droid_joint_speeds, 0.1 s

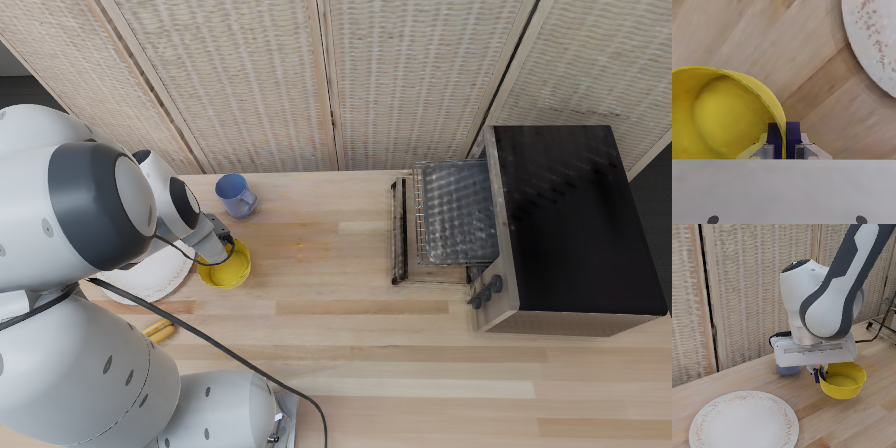R joints 9 10 10 -151 -14 146 119, 356 117 95, -18 -18 -97, 67 70 -25, 3. Camera 0 -249 927, 46 8 -89, 4 -100 -7

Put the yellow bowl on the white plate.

[0.14, 0.15, 0.07, 0.24, 0.05, -0.11, 0.15, 1.00]
